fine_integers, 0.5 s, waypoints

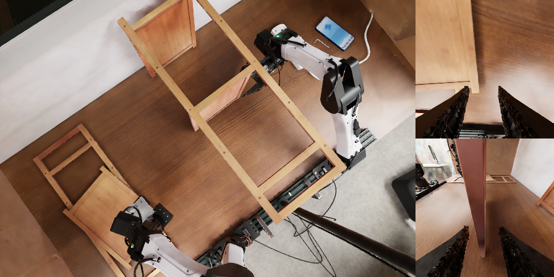R 439 -97 107, -4 96 -27, 100 4 -1, 48. L 246 402 63, 6 -5 -100, 20 -98 6, 51. Camera 293 165 950, 8 -7 -99, -59 -80 1
43914,-9741,10698,-13739,-14193,-10316,4842,24641,40161,6276,30714,3136,896,5084

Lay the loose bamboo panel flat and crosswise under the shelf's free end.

43920,-9392,11422,-13597,-14076,-10439,4846,24628,41914,6460,31178,4022,1801,5202
